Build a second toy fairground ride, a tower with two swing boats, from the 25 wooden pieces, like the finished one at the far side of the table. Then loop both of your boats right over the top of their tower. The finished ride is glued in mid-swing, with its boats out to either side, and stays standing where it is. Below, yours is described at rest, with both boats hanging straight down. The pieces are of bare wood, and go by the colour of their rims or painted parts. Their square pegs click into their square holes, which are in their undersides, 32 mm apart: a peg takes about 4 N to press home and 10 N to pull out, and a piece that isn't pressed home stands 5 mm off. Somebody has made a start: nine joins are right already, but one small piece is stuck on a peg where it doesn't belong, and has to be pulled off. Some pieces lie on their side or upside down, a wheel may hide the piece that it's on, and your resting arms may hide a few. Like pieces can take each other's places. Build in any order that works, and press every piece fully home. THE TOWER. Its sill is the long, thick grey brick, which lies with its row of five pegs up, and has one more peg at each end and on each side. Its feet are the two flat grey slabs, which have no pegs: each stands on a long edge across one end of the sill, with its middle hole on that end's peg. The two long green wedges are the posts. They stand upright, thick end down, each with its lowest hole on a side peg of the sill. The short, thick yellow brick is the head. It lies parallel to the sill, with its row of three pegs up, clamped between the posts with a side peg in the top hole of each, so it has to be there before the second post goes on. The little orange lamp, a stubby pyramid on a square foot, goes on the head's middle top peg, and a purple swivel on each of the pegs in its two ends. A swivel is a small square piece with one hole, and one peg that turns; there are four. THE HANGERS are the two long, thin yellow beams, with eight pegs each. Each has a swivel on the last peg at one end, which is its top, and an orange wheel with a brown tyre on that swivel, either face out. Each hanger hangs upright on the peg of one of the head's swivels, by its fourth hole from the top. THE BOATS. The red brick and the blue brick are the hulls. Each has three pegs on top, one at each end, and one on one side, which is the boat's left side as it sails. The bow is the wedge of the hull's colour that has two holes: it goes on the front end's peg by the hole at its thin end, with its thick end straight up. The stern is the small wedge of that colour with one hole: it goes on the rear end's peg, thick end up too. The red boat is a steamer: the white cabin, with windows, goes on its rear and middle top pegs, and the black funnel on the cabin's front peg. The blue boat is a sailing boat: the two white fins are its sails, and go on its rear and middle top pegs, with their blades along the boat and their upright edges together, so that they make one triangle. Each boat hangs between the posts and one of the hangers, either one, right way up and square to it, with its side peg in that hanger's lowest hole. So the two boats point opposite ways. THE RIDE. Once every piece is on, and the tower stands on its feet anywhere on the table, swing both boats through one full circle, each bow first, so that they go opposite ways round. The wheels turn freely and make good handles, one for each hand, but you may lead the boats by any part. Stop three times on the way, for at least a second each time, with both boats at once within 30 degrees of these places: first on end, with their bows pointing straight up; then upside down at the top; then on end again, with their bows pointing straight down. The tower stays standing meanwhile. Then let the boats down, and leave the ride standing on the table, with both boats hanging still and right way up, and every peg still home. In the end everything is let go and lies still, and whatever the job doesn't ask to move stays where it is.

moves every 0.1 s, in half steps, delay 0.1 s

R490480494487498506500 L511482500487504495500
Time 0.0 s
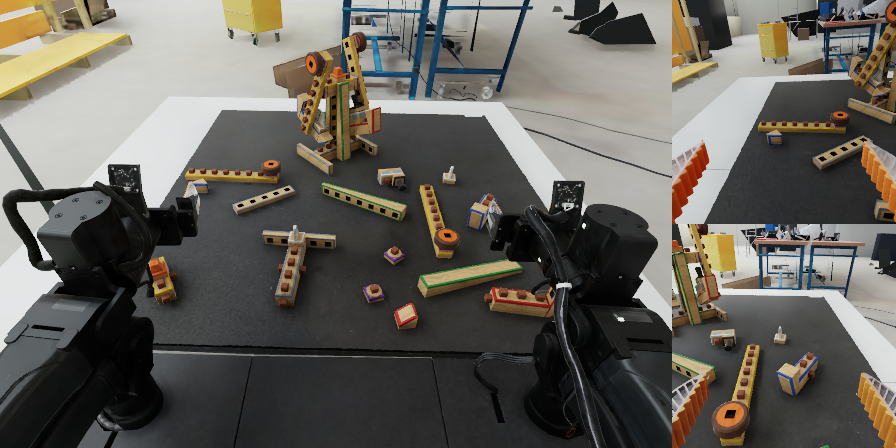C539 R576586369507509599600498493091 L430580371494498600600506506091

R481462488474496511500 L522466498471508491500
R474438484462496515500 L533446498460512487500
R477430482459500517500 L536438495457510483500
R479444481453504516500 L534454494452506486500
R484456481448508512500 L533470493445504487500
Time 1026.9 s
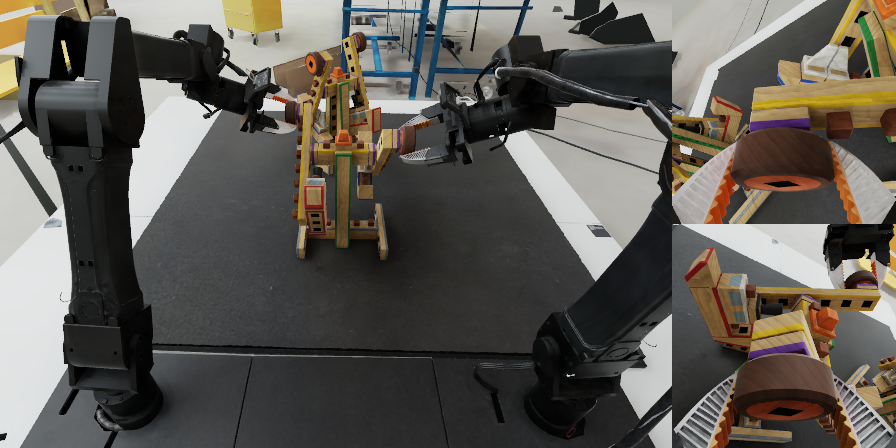C539 R529569391413542527503451587051 L478573429588541525498555416051

R505474536491502501490 L500444438
R506476541491502501490 L502454434
R507488526493502502490 L502468449
R508494524493502502490 L503474452
R507496522493502502490 L503478454
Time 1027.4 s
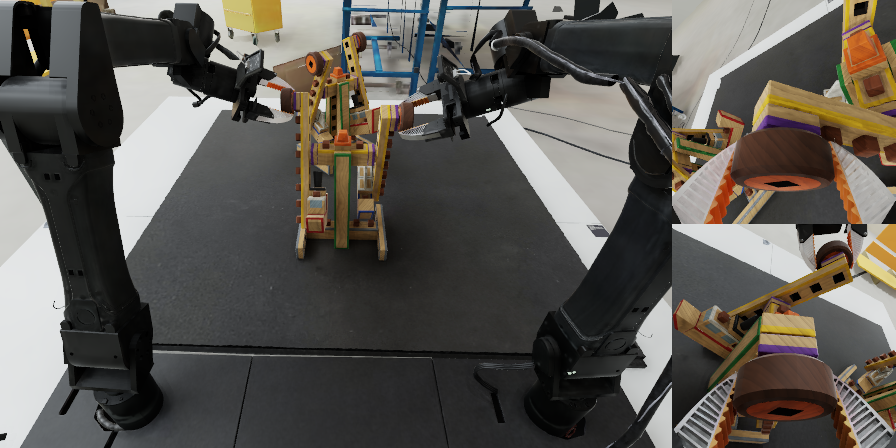C539 R529563399413542526503452588051 L477565421588541524497555417051

R506492528493502502490 L502480451
R507496520493502502490 L502484460
R507500516493500502490 L503488465
R508500514 L504490467
R507500516 L503490465
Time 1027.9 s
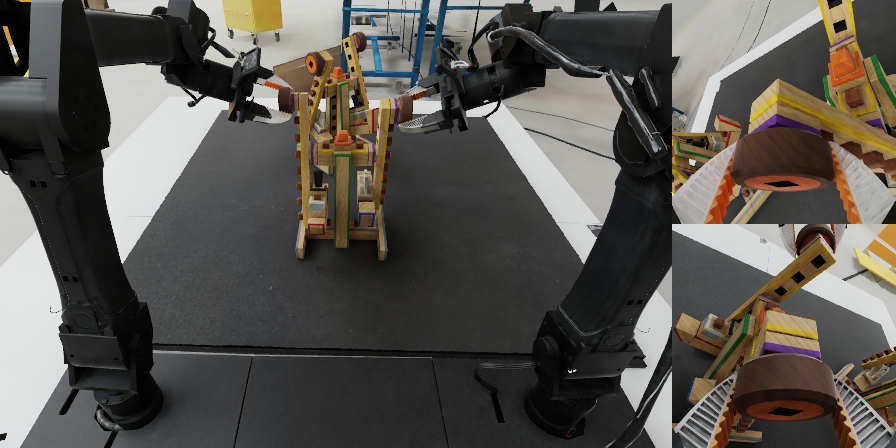C539 R529562403413543526503453588051 L477563416588540524497556417051

R507500516 L505492465
R507500516 L505492465
R506500517 L505494465
R506500511 L504494472
R506500507 L504496478
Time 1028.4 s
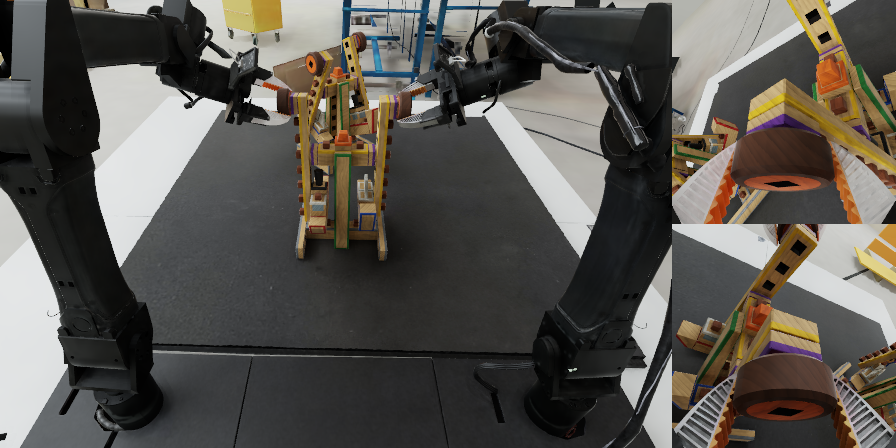C539 R529562407413543526503453588051 L477562412588540524497555417051

R506500500 L504496484
R506500500 L504496484
R506500500 L504496484
R506500500 L504496484
R506500500 L504496484
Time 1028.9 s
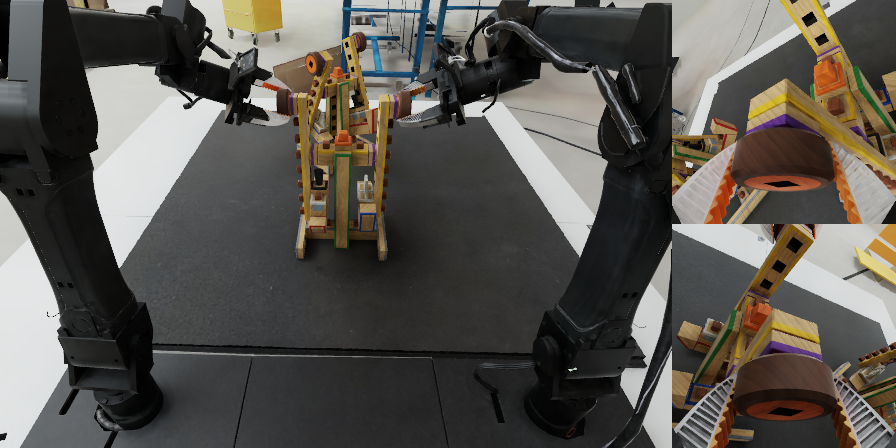C539 R529562407413543526503453588051 L477562411588540524497555417051

R506500500 L504496489
R506500500 L504498495
R504500500 L503498499
L503498499
L503498499
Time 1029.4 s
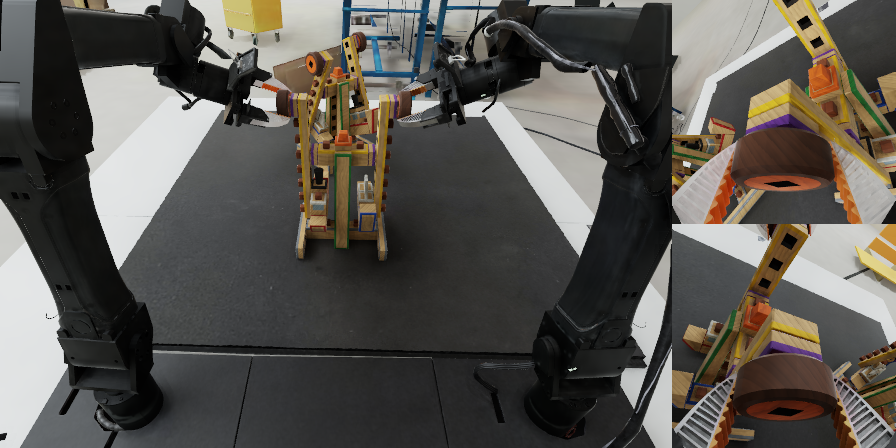C539 R529562407413543525503454589051 L477561410588541524498555416051

hold
hold
hold
hold
hold
hold
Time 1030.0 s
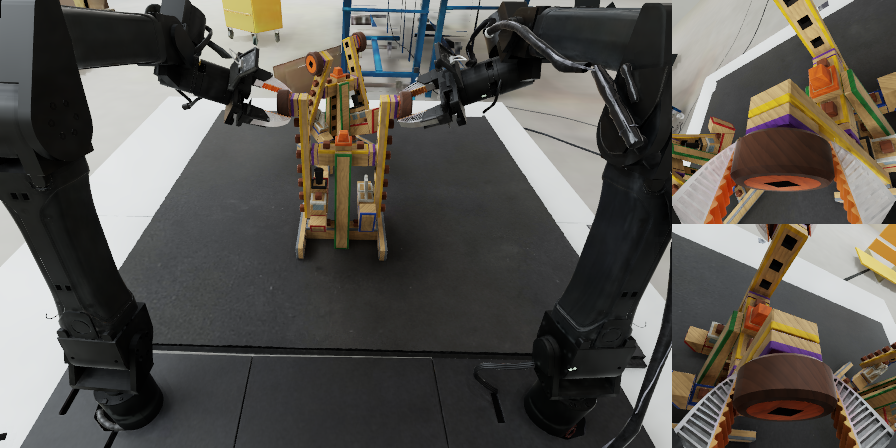C539 R529562407413543525503455589051 L478561410588541525498555416051

hold
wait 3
R500500500502500501540 L501500498500500500540
R500500500500500500540 L501500498500500500540
R500500500500502500525 L500498500500500500525
L495494502
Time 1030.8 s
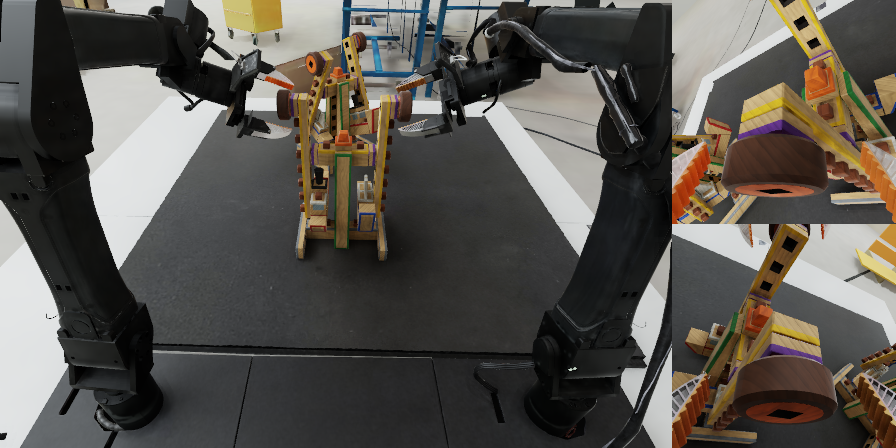C539 R529562407413542524503455589090 L478562409588542524497554416089

L494494504
L494492504
L494492504
L494492504
L494492504
L494492504
R520490497 L477484500
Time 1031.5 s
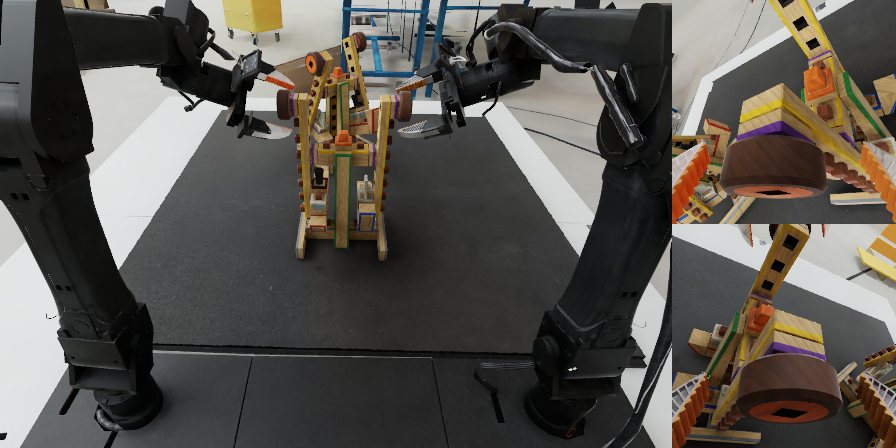C539 R529562407413543524504457590090 L478562409588542523497553416090

R536480495 L459478495
R561466487505498498500 L438466489
R571454482505496498500 L425452488509500499500
R564452478504494500500 L429444483511504498500
R549470472500492500500 L444450478510506497500
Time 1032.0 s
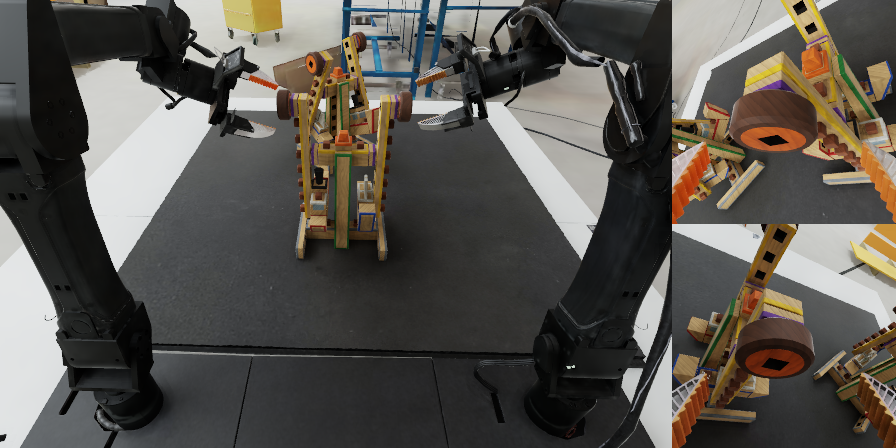C539 R539557407414543528506454589090 L470561408586545525499552414090

R537486471493492502500 L458458475506508496500
R529488475495492502500 L466466478505508493500
R523486479497492503500 L470470482505506493500
R518486481499492504500 L475476488503506493500
R515486484499494504500 L478478491503506493500
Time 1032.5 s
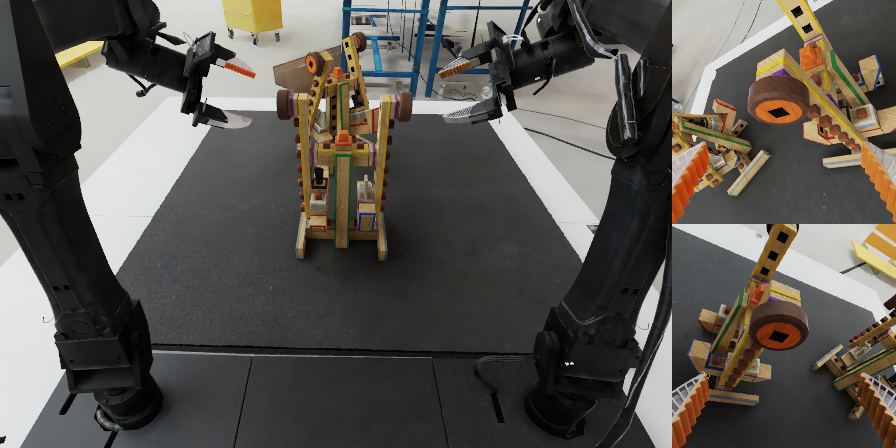C539 R547554404414544527505455589090 L462555405586545525497553415090

R514486486499494504500 L478478496505504493500
R516486487 L479482498503504493500
R515486489 L478488500501502492500
R512490490 L481486504501502492500
R506492490 L484492507501502492500
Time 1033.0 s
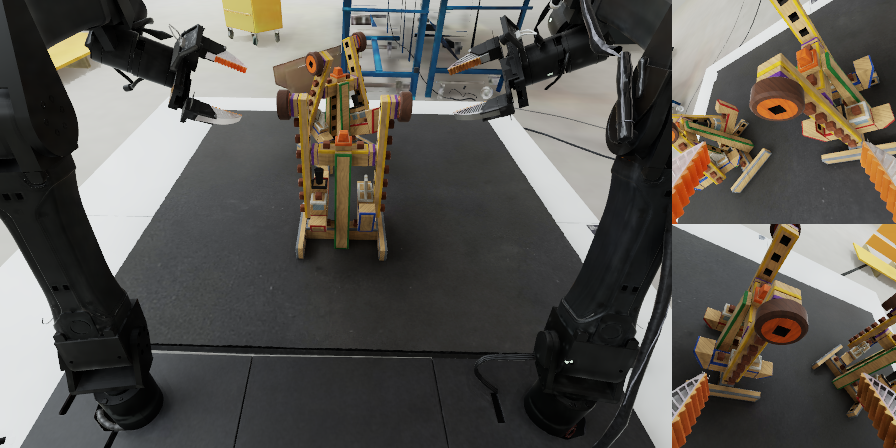C539 R550552403414544526504455589090 L459553402586545525496554416090

R501494492 L488494508501502492500
R500494494 L492496510501502492500
R500494496 L491496512501502492500
R501494496 L491496512501502492500
R501494498 L491496512499502491500
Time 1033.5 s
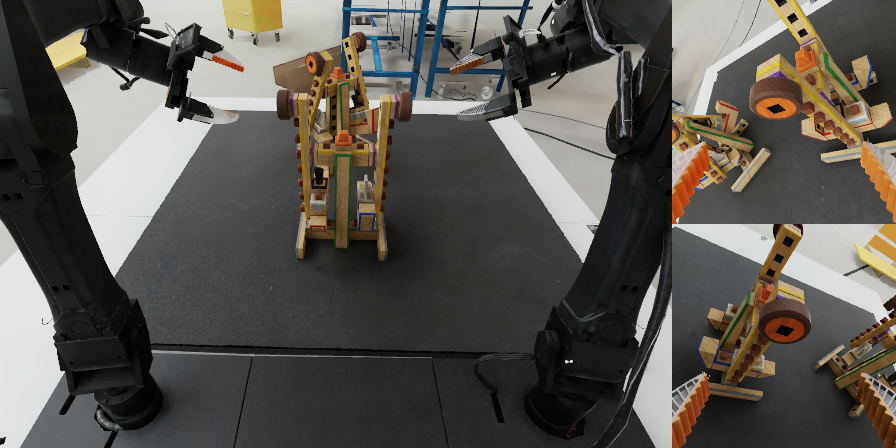C539 R550552402414544525503455589090 L459552402586545525495555416090

R501494498 L491496512499502491500
R501494498 L491496513501502492500
R501494498 L491496513501502492500
R501494498 L491496513501500492500
R501494498 L491496513501500492500
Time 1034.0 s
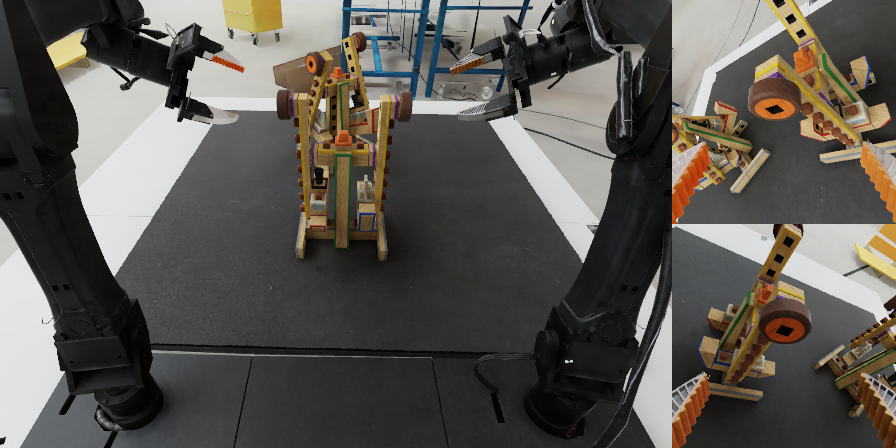C539 R550552402414544525503455589090 L459552401586545524495554416090

R501494498 L491496513501500492500
R501494498 L491496513501500492500
R501496498 L491496513501500492500
R501498496 L491496513501500492500
L491496513501500492500
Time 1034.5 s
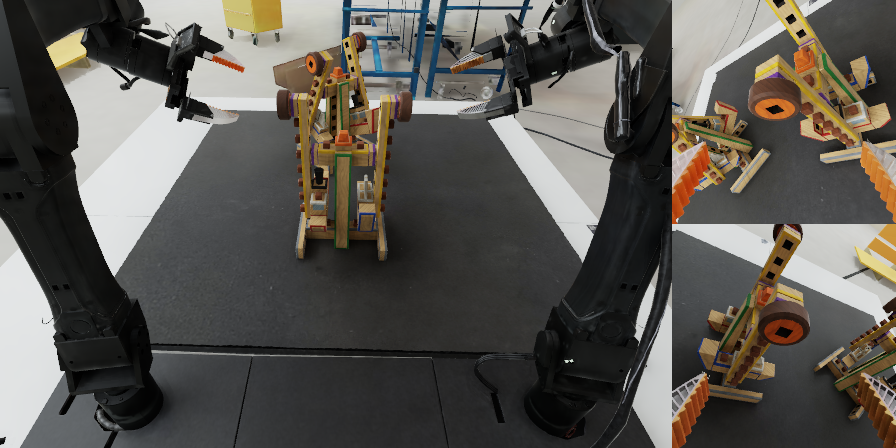C539 R550551402413543524503455589090 L459552401586545524495554416090

L491496513501500492500
L493496512501500492500
L497496507
L501496503
hold
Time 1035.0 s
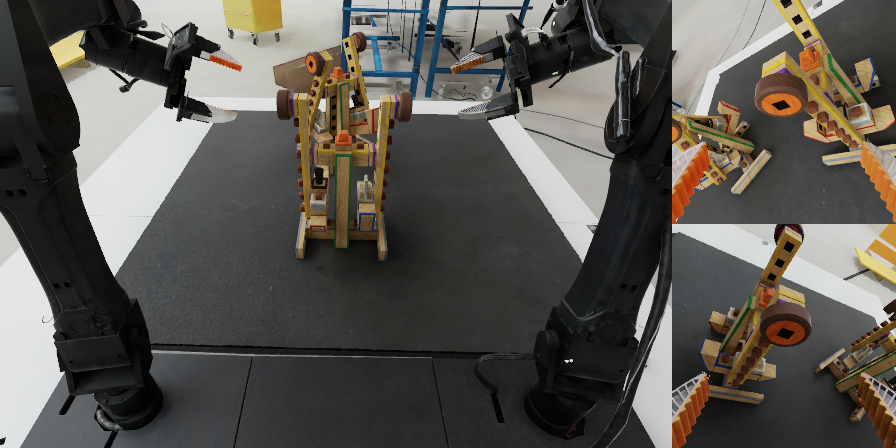C539 R550551401413543524503455589090 L458552403587543524497554416090

hold
hold
hold
hold
hold
